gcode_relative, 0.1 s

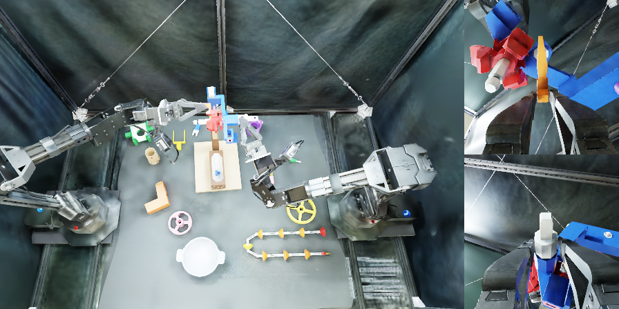R 155 -53 386, 87 31 37, 38 3 -92, 24. L 207 54 377, 6 -100 1, 65 3 -76, 12. Camera -251 -6 1043, 43 -2 -90, -2 -100 2

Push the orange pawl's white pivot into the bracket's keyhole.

T1 G91 G1 X0.0 Y0.0 Z0.0 A0.0 B0.0 C0.0 S18.0
T2 G91 G1 X0.0 Y0.0 Z0.0 A0.0 B0.0 C0.0 S0.0
